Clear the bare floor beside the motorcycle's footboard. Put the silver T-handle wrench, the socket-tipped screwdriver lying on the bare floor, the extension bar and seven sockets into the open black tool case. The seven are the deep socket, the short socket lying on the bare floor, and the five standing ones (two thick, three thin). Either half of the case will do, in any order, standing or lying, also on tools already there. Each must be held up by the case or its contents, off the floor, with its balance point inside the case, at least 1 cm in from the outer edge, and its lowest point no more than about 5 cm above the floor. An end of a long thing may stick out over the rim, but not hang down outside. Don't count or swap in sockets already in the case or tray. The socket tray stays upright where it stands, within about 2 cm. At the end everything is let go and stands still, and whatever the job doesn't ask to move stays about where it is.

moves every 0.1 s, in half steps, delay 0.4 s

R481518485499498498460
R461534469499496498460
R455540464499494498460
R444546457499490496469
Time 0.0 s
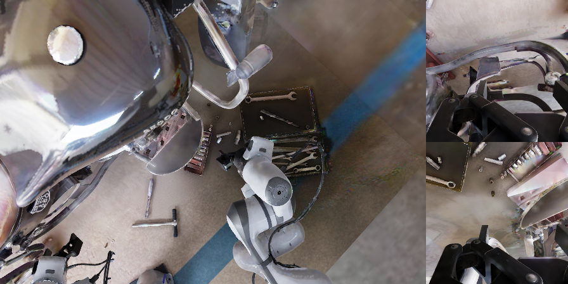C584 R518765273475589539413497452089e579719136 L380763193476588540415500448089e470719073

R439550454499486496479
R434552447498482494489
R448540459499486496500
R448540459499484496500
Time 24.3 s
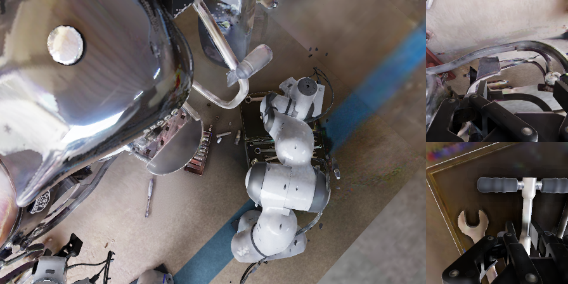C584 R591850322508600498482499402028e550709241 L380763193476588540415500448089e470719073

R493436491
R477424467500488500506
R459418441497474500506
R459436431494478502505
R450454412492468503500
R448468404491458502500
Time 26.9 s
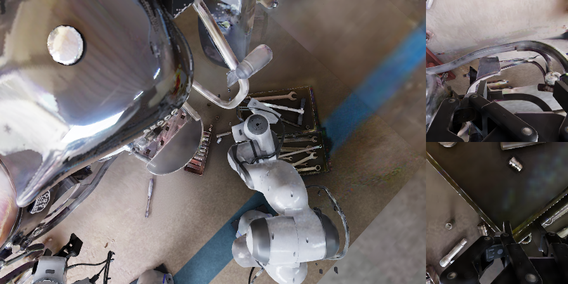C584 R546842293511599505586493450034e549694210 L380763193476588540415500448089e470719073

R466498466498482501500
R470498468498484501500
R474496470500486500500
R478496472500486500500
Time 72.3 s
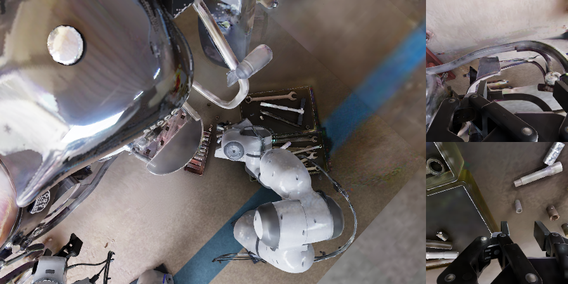C584 R524843303505591540402498517041e554698220 L380763193476588540415500448089e470719073

R491496505
R491496505
R491496505
R491496505
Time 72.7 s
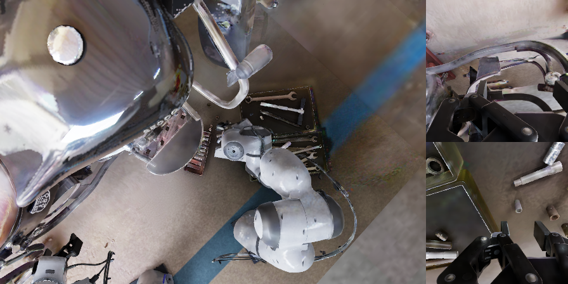C584 R524843303505591541402498517041e554698220 L380763193476588540415500448089e470719073

R490496503
R490496503
R491496502
R494496502
R497496502
R497496502
R497496502
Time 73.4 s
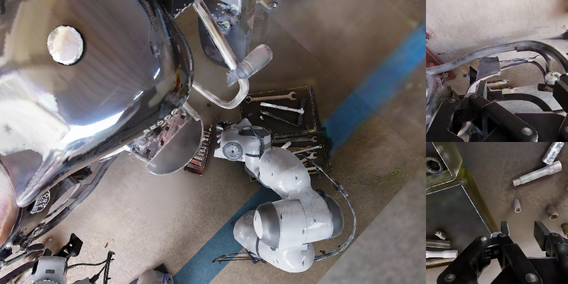C584 R524843304505591541401498517041e554698220 L380763193476588540415500448089e470719073

R496496501
R496496501
hold
hold
hold
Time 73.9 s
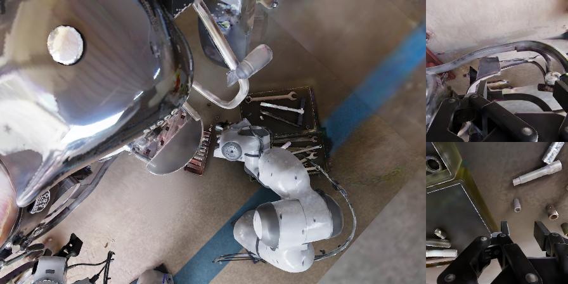C584 R523843304506591541401499517041e554698220 L380763193476588540415500448089e470719073

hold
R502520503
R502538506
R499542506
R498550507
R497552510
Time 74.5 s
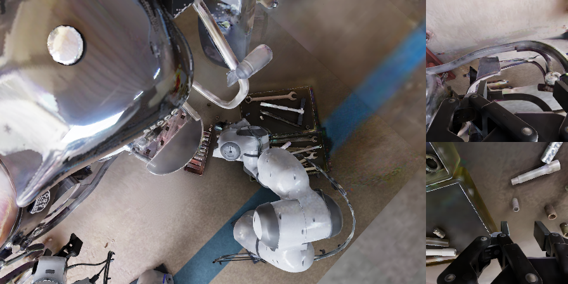C584 R523843304507591542401500517041e554698221 L380763193476588540415500448089e470719073

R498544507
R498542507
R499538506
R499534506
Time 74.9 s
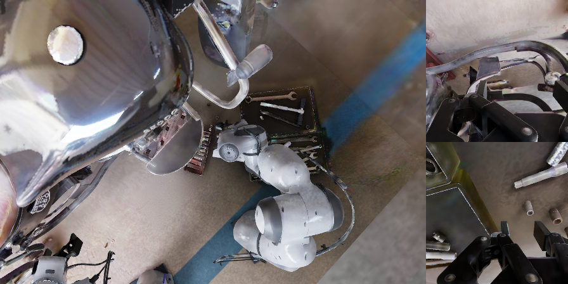C584 R523847305509590543402501518041e555700225 L380763193476588540415500448089e470719073

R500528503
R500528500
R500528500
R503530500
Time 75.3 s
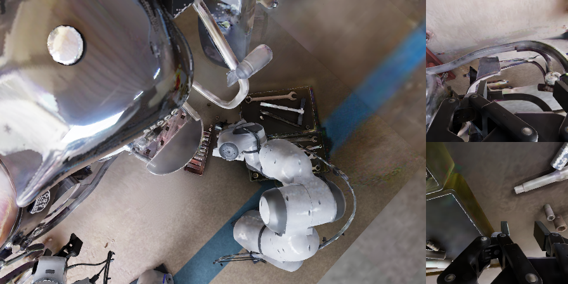C584 R523851306508590543402500518041e558702230 L380763193476588540415500448089e470719073

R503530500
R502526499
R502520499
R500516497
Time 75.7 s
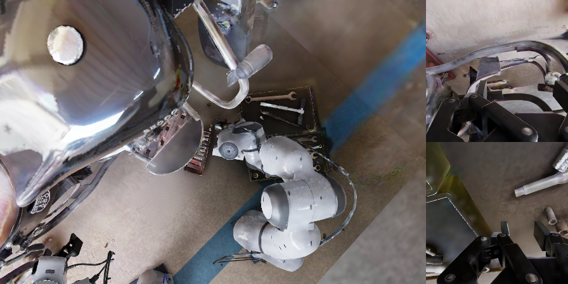C584 R523853306508590543402500518041e559704232 L380763193476588540415500448089e470719073

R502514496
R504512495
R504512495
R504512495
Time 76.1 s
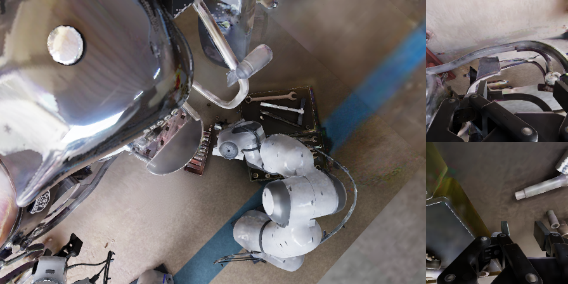C584 R523855307508590543402500518041e560705234 L380763193476588540415500448089e470719073

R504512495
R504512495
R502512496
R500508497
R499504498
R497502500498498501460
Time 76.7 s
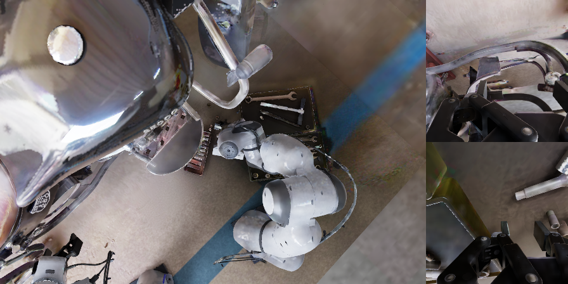C584 R523855307508590543402500518041e560706234 L380763193476588540415500448089e470719073

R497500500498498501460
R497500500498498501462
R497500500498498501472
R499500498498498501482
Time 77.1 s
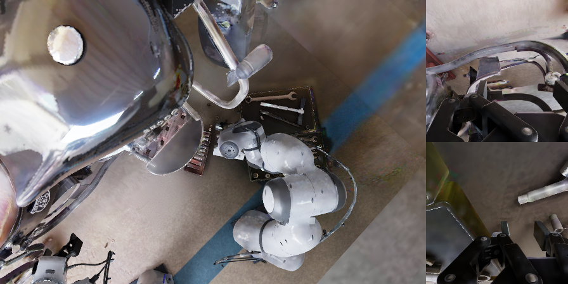C584 R524857306508590542402500518039e561706235 L380763193476588540415500448089e470719073

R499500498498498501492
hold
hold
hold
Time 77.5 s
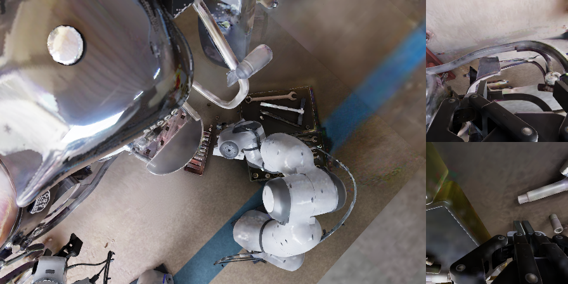C584 R524857307508590542402500518004e561706235 L380763193476588540415500448089e470719073

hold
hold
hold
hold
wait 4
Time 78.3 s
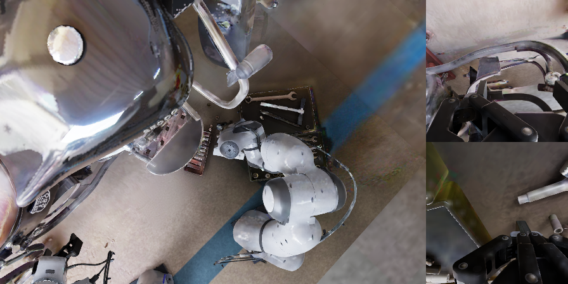C584 R524857306507591542401500517000e561706235 L380763193476588540415500448089e470719073

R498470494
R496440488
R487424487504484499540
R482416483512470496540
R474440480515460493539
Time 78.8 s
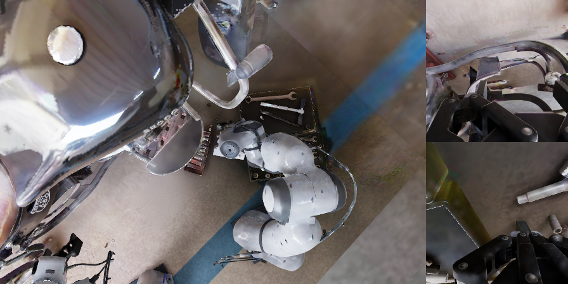C584 R523857306507591541401500516000e561706235 L380763193476588540415500448089e470719073

R466468479517454492529
R467502483514462495519
R471522489512470499510
R479526499508482501500
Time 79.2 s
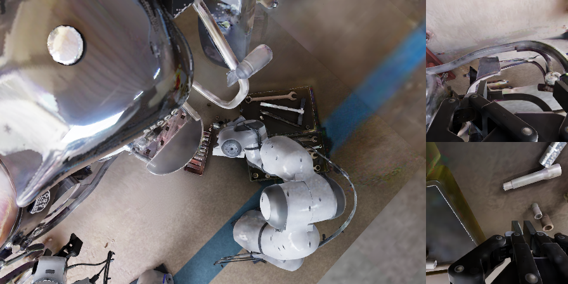C584 R519849307500590543400497506017e558703231 L380763193476588540415500448089e470719073

R487530510507492502500
R492530516
R493526518
R495518516504504502500
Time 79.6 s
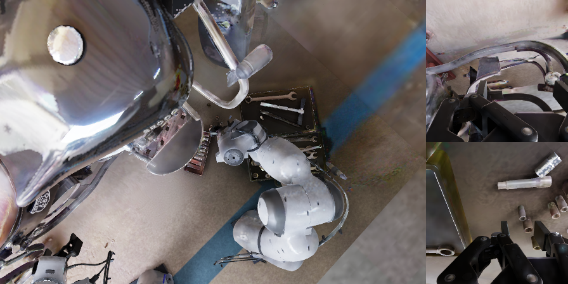C584 R514848304493588547401500484041e557702230 L380763193476588540415500448089e470719073

R495514516504506502500
R498514517506504501500
R499516516506504501500
R499518516506504501500
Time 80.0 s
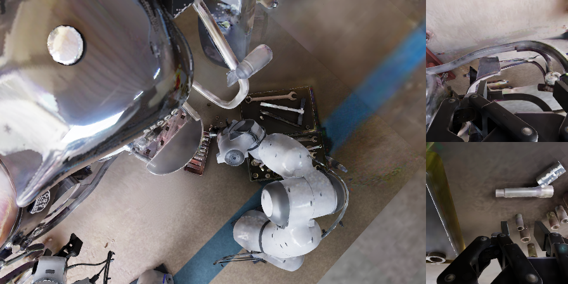C584 R513853304491588547402500480041e560705234 L380763193476588540415500448089e470719073

R500514513506504501500
R500508513506506501500
R501502512506506501500
R501498512506506501500
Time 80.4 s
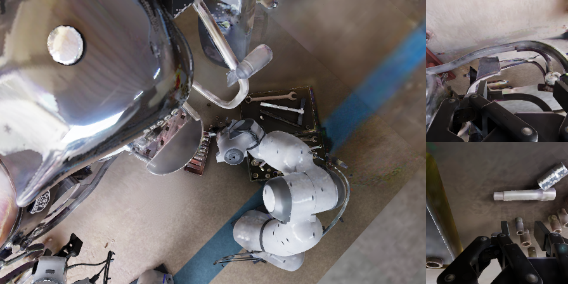C584 R513855305490588547402500480041e561707237 L380763193476588540415500448089e470719073

R501496512506506501500
R503496510506506501500
R502496509506504501500
R502496509506504501500
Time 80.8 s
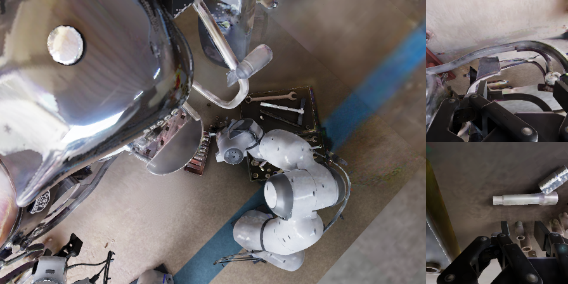C584 R512857305490588547402500480041e562709238 L380763193476588540415500448089e470719073

R502496509506504501500
R502496509506506501500
R502496509506506501500
R501496507506504501500
R502496506
R502496506503504500460
R502498506503504500460
R501498504503504500462
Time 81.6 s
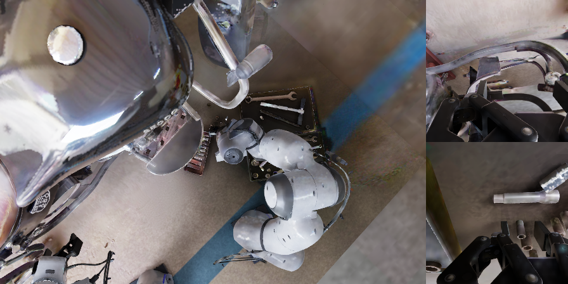C584 R512857306490588547402500481041e562709238 L380763193476588540415500448089e470719073

R501498504503504500472
R501498504503504500482
R501498504503504500489
R501498504503504500489
